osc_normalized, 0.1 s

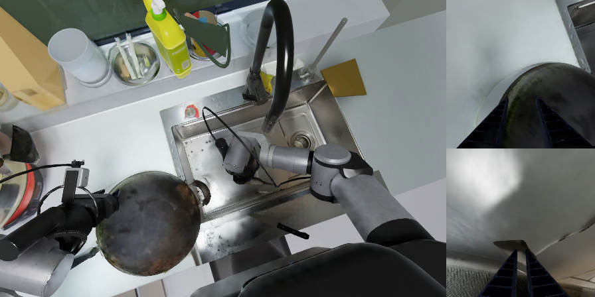R 259 -114 14, -22 -12 -97, 47 -88 0, 14. L 335 321 311, 45 -15 -88, -31 -95 0, 42. Camera 217 22 937, 21 -7 -97, -32 -95 0

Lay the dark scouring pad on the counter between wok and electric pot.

[0.012, 0.010, 0.000, -0.001, -0.001, 0.012, 0.72, 0.057, -0.061, -0.002, -0.003, 0.003, -0.041, 0.16]
